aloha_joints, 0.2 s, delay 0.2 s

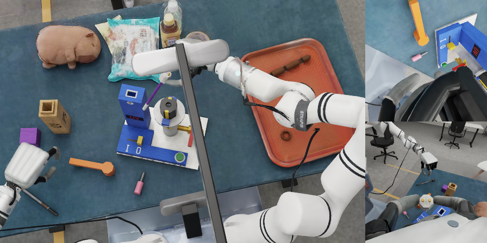R joints 78 -26 15 -122 -48 27 43, 383 -8 448, -25 87 -42, 95 31 9, 20, tips 2 97 121, -13 117 149, -14 79 83, -30 81 74, -49 81 77. L joints 17 -78 -68 -78 -2 -61 127, 300 321 215, 4 -59 -81, 77 -50 40, 20, tips 3 94 118, 27 115 143, 27 71 84, 38 79 72, 51 86 60. Camera -53 46 1417, 31 -7 -95, -22 -98 0
[0.293, -1.357, -1.183, -1.361, -0.031, -1.063, 2.209, 0.19, 0.003, 0.094, 0.118, 0.027, 0.115, 0.143, 0.027, 0.071, 0.084, 0.038, 0.079, 0.072, 0.051, 0.086, 0.060, 1.362, -0.456, 0.268, -2.134, -0.834, 0.478, 0.751, 0.19, 0.002, 0.097, 0.121, -0.013, 0.117, 0.149, -0.014, 0.079, 0.083, -0.030, 0.081, 0.074, -0.049, 0.081, 0.077]

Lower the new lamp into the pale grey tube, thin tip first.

[0.449, -1.435, -1.191, -1.458, 0.124, -0.990, 2.522, 0.26, 0.003, 0.094, 0.118, 0.027, 0.115, 0.143, 0.027, 0.071, 0.084, 0.038, 0.079, 0.072, 0.051, 0.086, 0.060, 1.790, -0.361, 0.025, -2.023, -0.585, 0.150, 0.516, 0.00, 0.002, 0.097, 0.121, -0.013, 0.117, 0.149, -0.014, 0.079, 0.083, -0.030, 0.081, 0.074, -0.049, 0.081, 0.077]
